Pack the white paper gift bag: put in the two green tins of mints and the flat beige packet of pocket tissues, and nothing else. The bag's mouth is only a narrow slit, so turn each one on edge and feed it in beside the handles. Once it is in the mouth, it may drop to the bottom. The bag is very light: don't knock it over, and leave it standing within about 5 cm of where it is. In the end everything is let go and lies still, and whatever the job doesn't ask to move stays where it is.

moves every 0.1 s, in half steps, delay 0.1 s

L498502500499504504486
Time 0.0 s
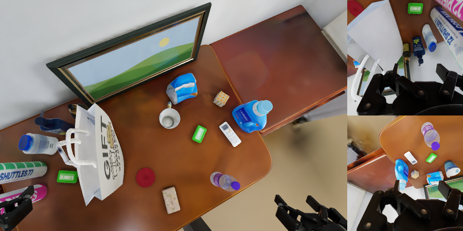C576 R599627223505587548400503504089e574585074 L419628234504587548400500507088e423584084

L498502498499506506486
L495508495495516515489
L489512490492526523500
L486522486486538534500
L485528481483548544500
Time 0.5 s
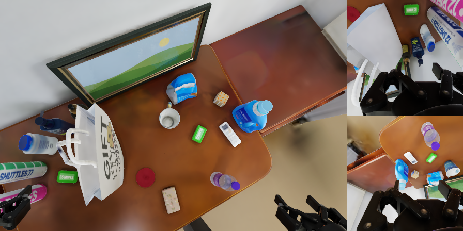C576 R599627223505587548400503504089e574585074 L418630233500589546402492517074e422584084

L485534481480556549500
L485540479477562551500
L485548479473566552500
L485554479471566552500
L485562479467566549500
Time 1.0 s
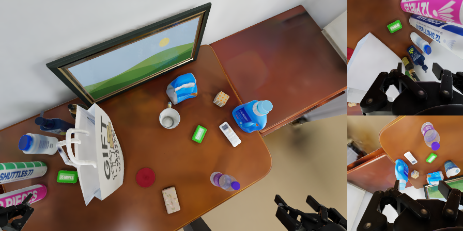C576 R599627223505587548400503504089e574585074 L414638229487593536421468553074e419582087

L487568482465568549500
L489578482464568547500
L490588484462568544500
L494602487461568540500
L496614489459568538500
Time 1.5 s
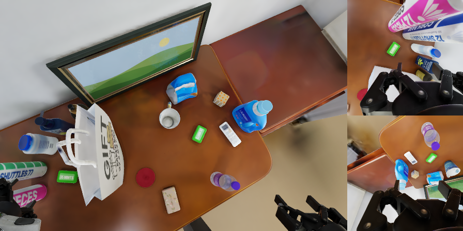C576 R599627223505587548400503504089e574585074 L411652226472593523460467585074e416576094

L500632498462564530500
L506646503463562524500e489432614
L509662510467554515500e499424642
L512670512468548507500
L513670516476536500500
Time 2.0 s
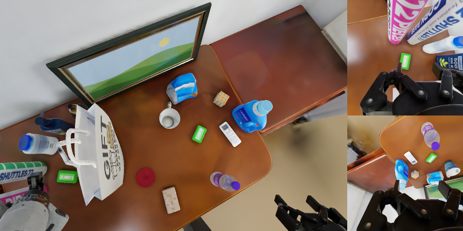C576 R599627223505587548400503504089e574585074 L412678225465592515496482598074e416567111

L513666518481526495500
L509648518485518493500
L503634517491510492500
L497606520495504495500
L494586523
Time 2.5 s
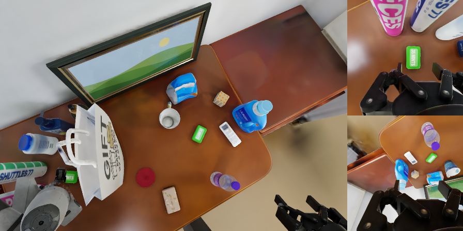C576 R599627223505587548400503504089e574585074 L414704226471595511509491599074e421559139

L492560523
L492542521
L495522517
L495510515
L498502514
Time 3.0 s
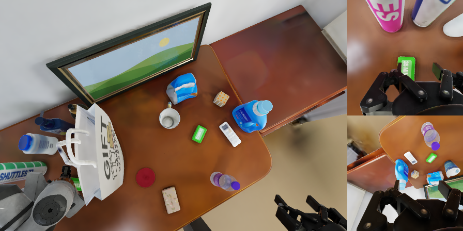C576 R599627223505587548400503504089e574585074 L413713227471595509509493599074e423559155

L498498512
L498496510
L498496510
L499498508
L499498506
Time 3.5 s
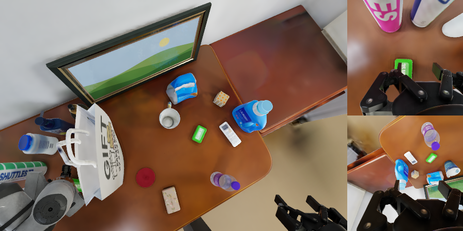C576 R599627223505587548400503504089e574585074 L413712228471595510509492599074e423559156

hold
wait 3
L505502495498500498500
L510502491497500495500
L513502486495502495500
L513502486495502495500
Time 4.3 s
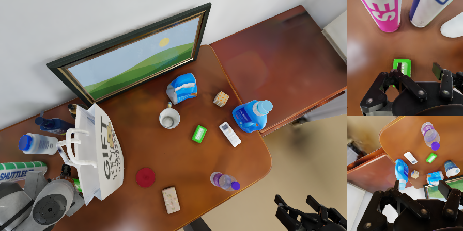C576 R599627223505587548400503504089e574585074 L414712229471595511508491599074e423559156

L517504481493502493500
L520504477493504493500
L525506474491504492500
L522504475493504493500
L522504475493504493500
